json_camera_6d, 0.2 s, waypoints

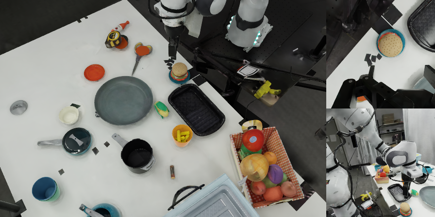R 51 -237 1123, 7 50 86, -19 86 -48, 88. Camera 1023, 0 -50 -86
{"arm": {"position": [0.051, -0.237, 1.123], "rotation": [0.980, 0.129, -0.150, -0.187, 0.858, -0.479], "gripper": 0.088}}

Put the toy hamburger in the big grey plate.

{"arm": {"position": [0.069, -0.213, 1.171], "rotation": [0.917, 0.345, -0.200, -0.399, 0.794, -0.458], "gripper": 0.088}}
